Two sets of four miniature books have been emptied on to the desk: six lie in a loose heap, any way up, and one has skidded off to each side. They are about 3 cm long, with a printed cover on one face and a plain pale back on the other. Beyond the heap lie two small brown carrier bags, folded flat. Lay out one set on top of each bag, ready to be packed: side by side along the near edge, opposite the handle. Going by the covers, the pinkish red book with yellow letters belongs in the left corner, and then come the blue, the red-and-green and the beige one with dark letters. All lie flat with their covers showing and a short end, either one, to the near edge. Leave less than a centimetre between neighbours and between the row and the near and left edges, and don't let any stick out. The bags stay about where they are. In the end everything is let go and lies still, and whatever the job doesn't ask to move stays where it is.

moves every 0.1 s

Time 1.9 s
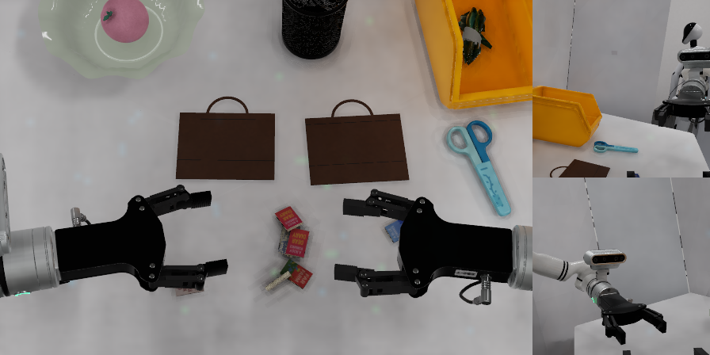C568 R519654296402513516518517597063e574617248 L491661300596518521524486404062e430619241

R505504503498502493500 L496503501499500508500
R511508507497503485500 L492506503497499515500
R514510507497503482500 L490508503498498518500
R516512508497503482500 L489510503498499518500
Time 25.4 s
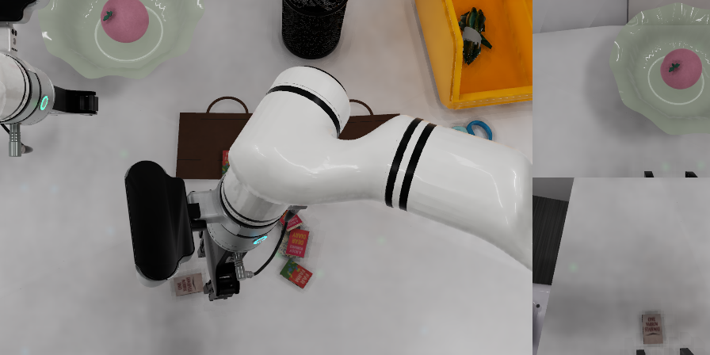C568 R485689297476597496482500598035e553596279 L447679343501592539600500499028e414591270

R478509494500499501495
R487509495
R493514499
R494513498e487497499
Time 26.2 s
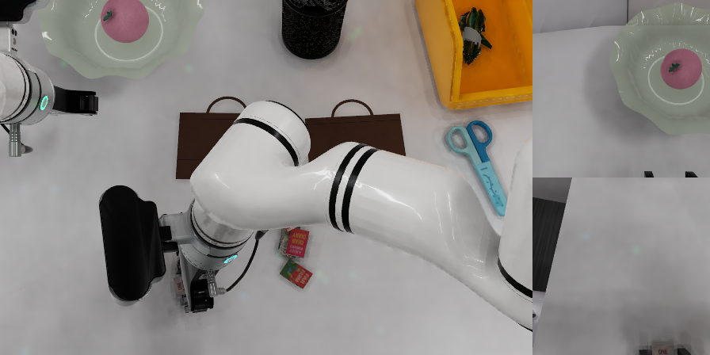C568 R479696295475597496481500598029e544596277 L447679343501592539600500499028e414591270

R499502500500500499482
R500500500500500500489
R500500500
R501496500
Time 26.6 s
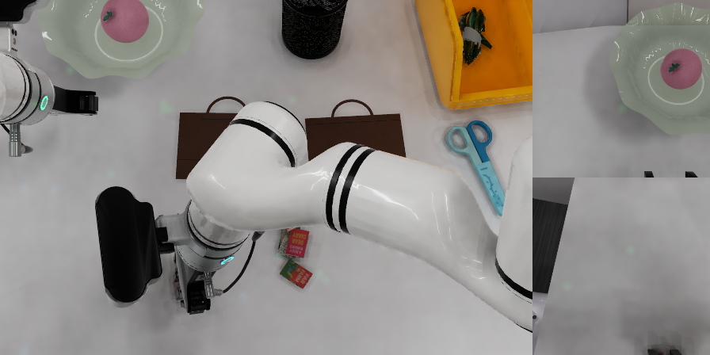C568 R478696295475597495481500598016e544596277 L447679343501592539600500499028e414591270

R501496501
R502498502
R502499502
hold
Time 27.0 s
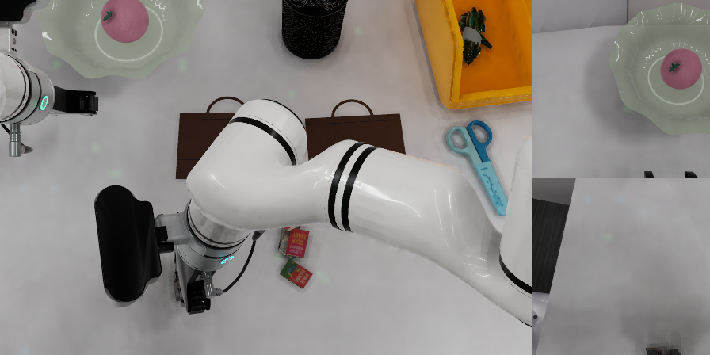C568 R479695295475597495481500598015e545595277 L447679343501592539600500499028e414591270

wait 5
R500493500
R500486500
R513483502 L508500487498499500500
R526483503 L516500474496497500500
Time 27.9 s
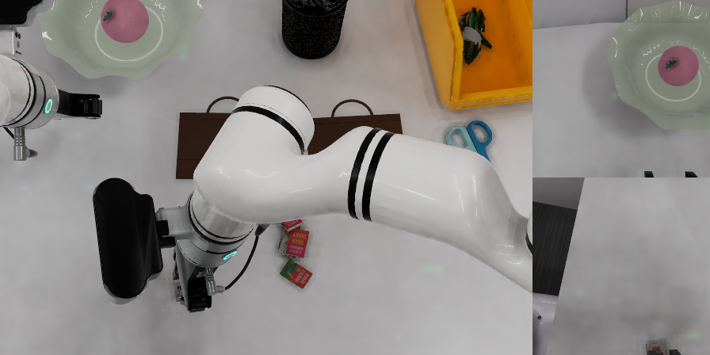C568 R481689294475597495480500598015e550594279 L449679340501593538600499501028e414591270

R530488504 L516502472496498500500
R532492504 L515502473496498500500
R536494502e535493505 L516502470496497500500
R540495503e537493503 L520502468495498500500
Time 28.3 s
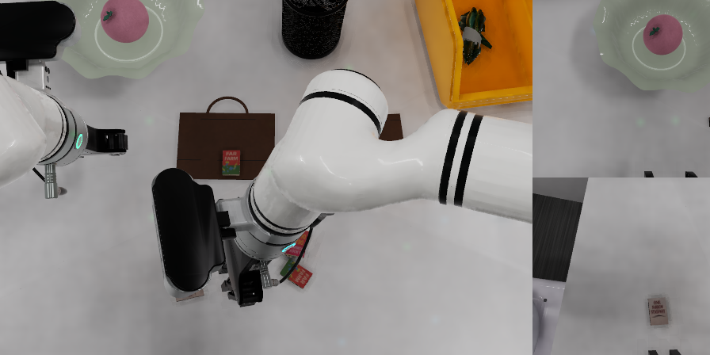C568 R494685295475597495480500598015e563592282 L457679328500595532600498505028e415593269

R526496504 L512502478497499501500
R526498502 L512501479497498501519e508511496
R531497500 L516501473496497500519e510513495
R539497502 L521503467495498499512
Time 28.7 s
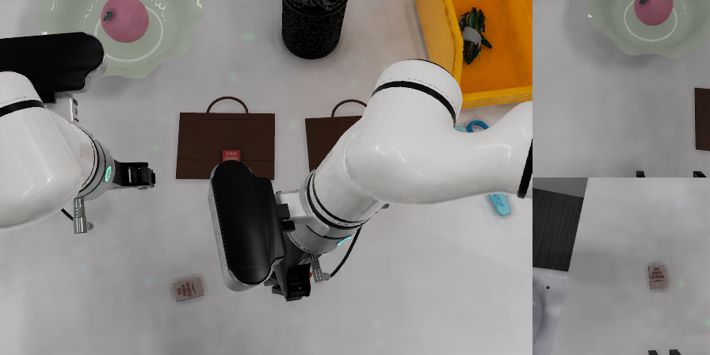C568 R505683296475597496480499598015e575590281 L463680318499596527600499508045e419597268

R528498502 L513502479
R527498501 L512502479498498500500
R531497500 L515502473497497500500
R538498502 L521503467495498500500
